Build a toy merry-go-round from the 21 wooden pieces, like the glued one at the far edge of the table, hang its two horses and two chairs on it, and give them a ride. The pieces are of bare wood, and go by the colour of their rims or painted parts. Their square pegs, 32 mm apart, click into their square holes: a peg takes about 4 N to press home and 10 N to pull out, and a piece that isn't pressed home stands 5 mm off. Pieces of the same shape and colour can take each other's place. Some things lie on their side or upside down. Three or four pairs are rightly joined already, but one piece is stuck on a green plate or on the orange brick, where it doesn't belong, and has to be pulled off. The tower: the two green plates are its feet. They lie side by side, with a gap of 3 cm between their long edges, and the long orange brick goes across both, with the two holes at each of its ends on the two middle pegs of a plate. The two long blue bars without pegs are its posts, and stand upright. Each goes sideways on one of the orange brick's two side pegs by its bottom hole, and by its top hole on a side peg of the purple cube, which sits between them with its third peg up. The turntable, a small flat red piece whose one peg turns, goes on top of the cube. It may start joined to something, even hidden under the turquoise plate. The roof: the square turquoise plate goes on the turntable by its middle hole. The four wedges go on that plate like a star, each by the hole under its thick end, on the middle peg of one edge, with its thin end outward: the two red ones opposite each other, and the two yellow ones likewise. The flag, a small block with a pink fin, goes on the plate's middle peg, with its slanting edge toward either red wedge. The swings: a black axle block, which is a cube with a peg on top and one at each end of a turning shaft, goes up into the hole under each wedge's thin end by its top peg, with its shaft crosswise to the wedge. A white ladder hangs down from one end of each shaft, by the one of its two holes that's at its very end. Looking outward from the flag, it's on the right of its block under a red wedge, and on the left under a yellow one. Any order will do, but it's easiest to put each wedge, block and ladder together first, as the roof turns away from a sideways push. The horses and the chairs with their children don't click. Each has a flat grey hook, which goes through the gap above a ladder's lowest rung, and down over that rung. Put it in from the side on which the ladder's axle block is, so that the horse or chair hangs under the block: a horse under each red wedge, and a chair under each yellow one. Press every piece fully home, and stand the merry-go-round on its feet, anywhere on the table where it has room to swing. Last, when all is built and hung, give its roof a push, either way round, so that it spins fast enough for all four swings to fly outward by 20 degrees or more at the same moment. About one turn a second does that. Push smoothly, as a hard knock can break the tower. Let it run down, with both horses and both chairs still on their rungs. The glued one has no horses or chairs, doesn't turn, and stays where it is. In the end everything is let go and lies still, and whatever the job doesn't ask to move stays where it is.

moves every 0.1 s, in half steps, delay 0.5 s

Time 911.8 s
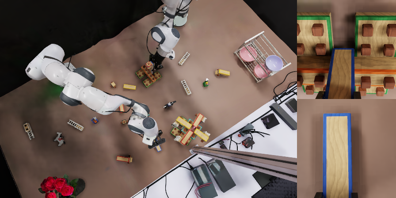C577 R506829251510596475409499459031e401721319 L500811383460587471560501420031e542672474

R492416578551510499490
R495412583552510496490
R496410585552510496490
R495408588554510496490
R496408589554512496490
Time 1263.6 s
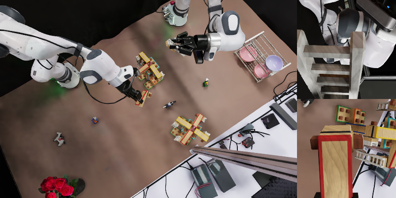C577 R484734302552576460571436470031e341663361 L519687361401493491510477403032e567667481

R509434572478474500490 L480514492503494501490
R509430576478472500490e471500523 L485512492503494501490
R510428578476472501490 L487510493502494499490
R508434570478474500490 L492510493502492499490
R507432568478474500490 L492510493502492499490
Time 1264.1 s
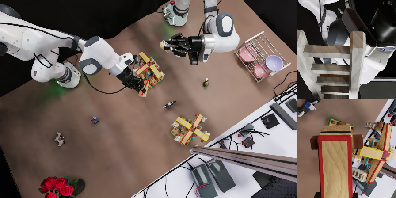C577 R488724314557572460573433486031e337663363 L514688360401493491510478403032e566667481

R507436564478474500490 L492510493502494499490
R505440560479476502490 L491510496503494501490
R499452552482480500490 L492508497
R497456548485482501490 L496504500
R496462545485484501490
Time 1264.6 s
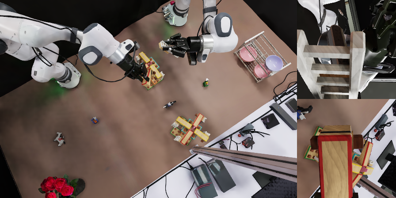C577 R493714325563567462574433503031e336663365 L512688360401493491510478403032e566667481

R494464541485484501490 L504498504
R493466539487486500490 L506496504
R494470537487486500490 L505498502
R493472535487486500490
R492472533487488502490
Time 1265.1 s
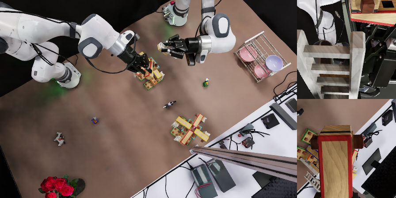C577 R496707332567565463573433514031e336663366 L511690359401493489512479403032e565667481

R492472533487488502490
R491474531489488501490
R490478530489490501490
R488482526491490500490
R488486521491492500490
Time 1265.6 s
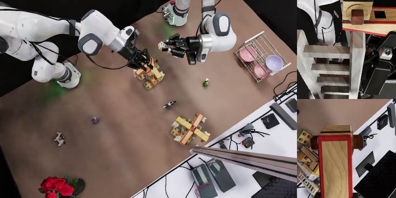C577 R498703336569563464572433520031e336663366 L512689359401493488513479403032e565666483

R488486521491492500490
R488486521491492500490
R488486521491492500490
R487488518493494499490
R487490511496496500490
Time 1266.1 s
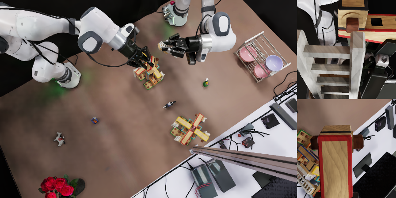C577 R498702337569563464572434522031e336663366 L511689359401493488513479403032e565666483

R487498502
R489504496
R493508495
R497508495
R501504497
hold
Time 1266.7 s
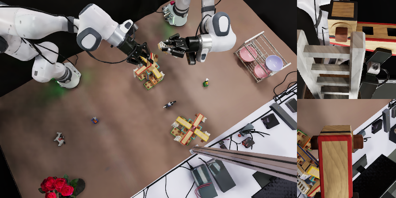C577 R498699341570562465571435527031e334663367 L511689359401493488513479403032e565666483

R503498501
R504498503
R504498503
R504498503
R503498501
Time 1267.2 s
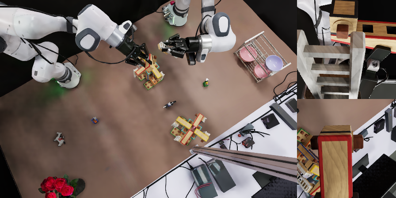C577 R496700340570562464571435527031e333663367 L511690359401493488513479403032e565666482

R503498501
R503498501
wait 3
L504512498
L505524497497500499490
L506540495
L505550493
L504542496
L496540497
L491532500
L490524503
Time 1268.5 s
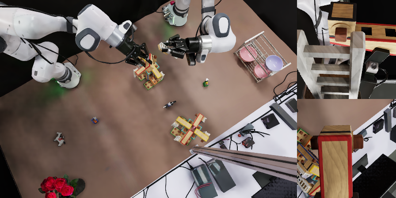C577 R496700340570562464571435527031e333663367 L512691359401493488513478403032e565667481

L486520503
L481518503
L479516504
L479516502
L479516502
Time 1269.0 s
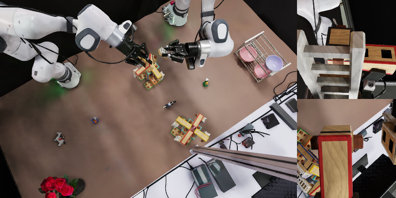C577 R496700340570562464571435527031e333663367 L512698356401492488513478403032e566668478

L479514499
L481514498
L483512497
L485510496
L486508498
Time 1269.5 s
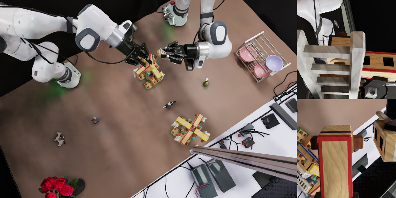C577 R496700340570562464571435527031e333663367 L511700356401492489512478403032e566668476

L487508497
L487506497
L493504499
L496502502
hold
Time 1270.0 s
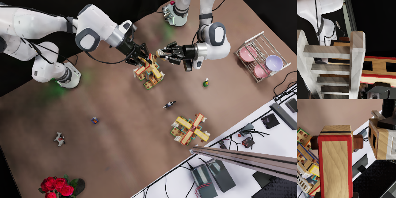C577 R496700340570562465571435527031e333663367 L509701356401492490512478403032e565669476

L503498505
L503496505
L503496505
L502496504
L502496504
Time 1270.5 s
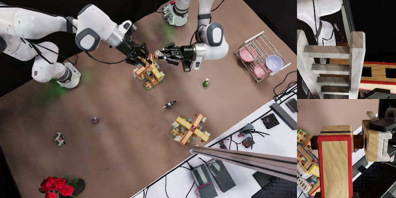C577 R496700340570562465571435527031e333663367 L507702355401493489512478403032e565669475

L502498504
hold
hold
hold
hold
hold
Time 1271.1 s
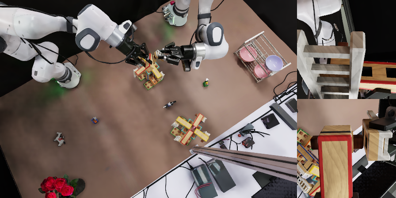C577 R496700340570562465571435527031e333663367 L507702356401493488513478403032e565668476

hold
L501500497499500498490
hold
L501500497
L499502498
L498502496
L496502497
L496502497
L496504497
L495504498
L495504498
L495504498
L495504498
L495504498
L496502497
L496502497
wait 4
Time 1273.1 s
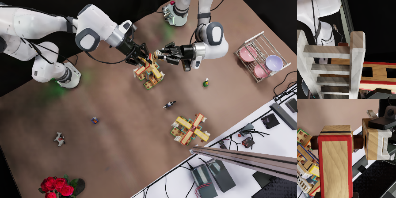C577 R496700340570562465571435527031e333663367 L507702356401493488513477404032e565668477

hold
L501504497
hold
hold
hold
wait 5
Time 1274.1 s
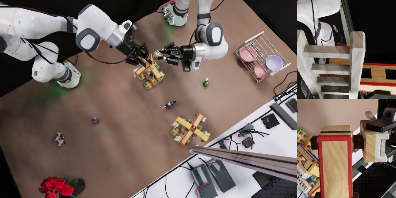C577 R497700340570562465571435527031e333663367 L507703355401494488513477404032e565669476

hold
L500502504
L501502506
L501502506
L501502506
L500502504
L498504505
L497504504
L497506504
L495506503
L495508503
L495508503
L495508503
L495508503
L495508503
L495506503
L495506503
L495504503
R501496502 L495502503
R503496501 L496502502
R503494501
R503494501
R503494501
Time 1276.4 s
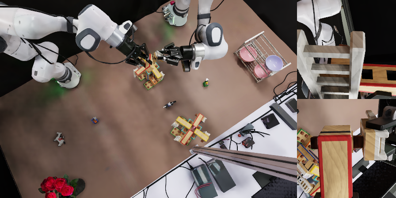C577 R496700340570562464571435527031e333663367 L507703355401494488513477403032e565669476

R503494501 L501498502
R503494501 L506494504
R503494501 L510488506
R502494499 L515484508
R500494500 L520480508
R499496498 L522478509
R496502496 L521478510
R494506492 L518480504
R494508492 L517482503
R494508492 L513486500
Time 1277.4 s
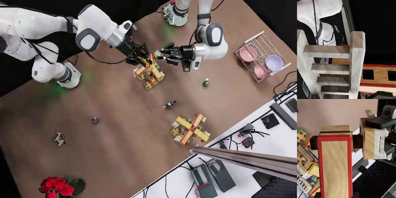C577 R497700340570562465571435527031e333663367 L507703356401494489513477403032e565669476

R494508492 L511488499
R494508492 L508490498
R494508492 L506492499
R494508492 L505492497
R495506494 L505492497
R496504496 L506492499
R497502495 L506490499
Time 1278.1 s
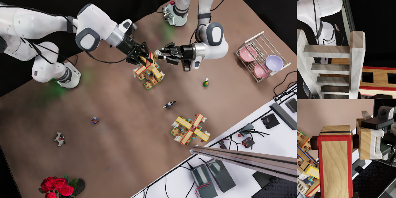C577 R497699341571561465570434527031e333663367 L507702356401493489512477404032e565668476

R498502496 L507488501
R498500496 L507488501
L507488501
L507488501
L507488501
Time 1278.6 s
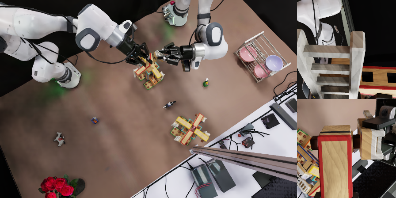C577 R497699340570562465571435527031e333663367 L507703356401494488513477404032e565668476

L505488502
L505490502
L506492504
R501498511 L505492502
R502498517 L505492502
R502498517 L504494500
R501498515 L503494501
